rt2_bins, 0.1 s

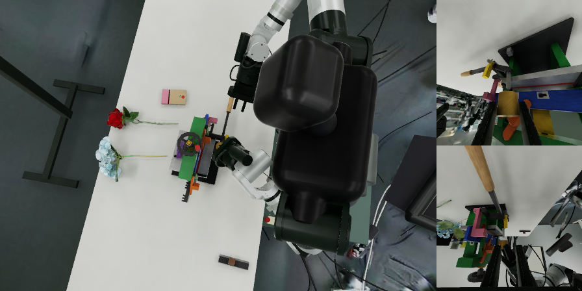R 202 -171 189, 8 68 -72, -100 9 -3, 21. L 238 -2 180, 47 -37 -80, 49 86 -11, 34. Camera 198 234 1250, 5 -22 -97, -98 -22 0

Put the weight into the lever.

0 128 128 128 128 128 128 193 128 128 127 128 128 127 255
